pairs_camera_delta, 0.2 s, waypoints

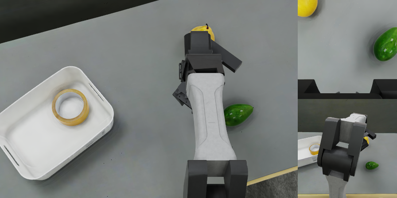R 99 21 990, 14 18 97, 76 61 -22, 30. Camera 1040, 0 -33 -94

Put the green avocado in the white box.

position x=+90 y=+5 z=+14 rotation rx=-2.4 ry=+3.6 rz=+24.9 grip=-1
